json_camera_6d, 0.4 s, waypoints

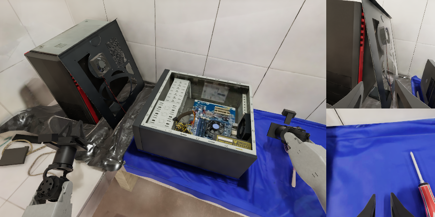R 546 105 793, 26 -3 96, 93 29 -24, 19. L -319 57 583, -1 -85 53, 99 -8 -11, 40. Base. Head 14 46. Camera 724, 0 -68 -73
{"right": {"position": [0.546, 0.105, 0.793], "rotation": [0.270, -0.957, -0.105, 0.926, 0.287, -0.244], "gripper": 0.019}, "left": {"position": [-0.319, 0.057, 0.583], "rotation": [-0.135, -0.522, -0.842, 0.991, -0.078, -0.110], "gripper": 0.040}, "base": [0.000, 0.000, 0.000], "head": [0.250, 0.811]}

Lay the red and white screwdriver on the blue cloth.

{"right": {"position": [0.574, 0.130, 0.749], "rotation": [0.230, -0.970, -0.074, 0.946, 0.240, -0.217], "gripper": 0.044}, "left": {"position": [-0.319, 0.057, 0.583], "rotation": [-0.134, -0.523, -0.842, 0.991, -0.078, -0.109], "gripper": 0.039}, "base": [0.000, 0.000, 0.000], "head": [0.249, 0.811]}
